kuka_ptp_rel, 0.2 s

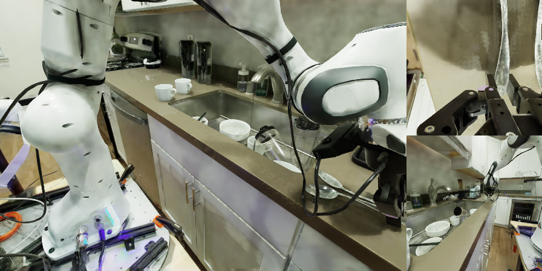R joints -20 22 -32 -116 3 154 42, 421 -538 25, 9 -36 -93, 100 1 9, 19. Camera -27 -498 352, 55 67 -49, 77 -64 -1

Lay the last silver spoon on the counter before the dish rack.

PTP_REL {A1 0.16, A2 -0.15, A3 -0.13, A4 -0.11, A5 -0.16, A6 -0.03, A7 0.15}
GRIP(0.0)
